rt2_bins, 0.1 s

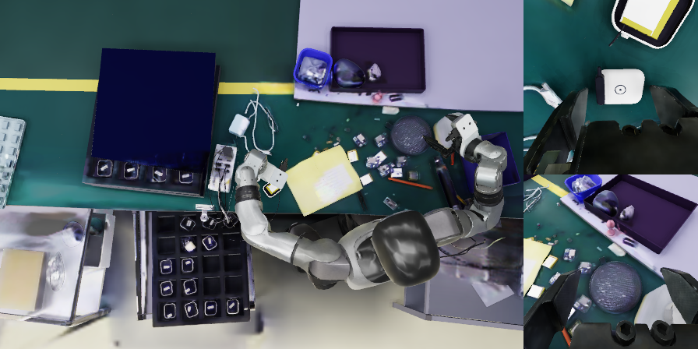R 236 -277 162, 74 31 -60, 37 -93 -3, 81. L 301 211 13, 0 0 -100, -67 74 0, 61. Camera 70 269 1400, 16 -5 -99, -32 -95 0

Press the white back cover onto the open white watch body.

0 128 128 128 128 128 128 0 129 128 128 127 127 128 75
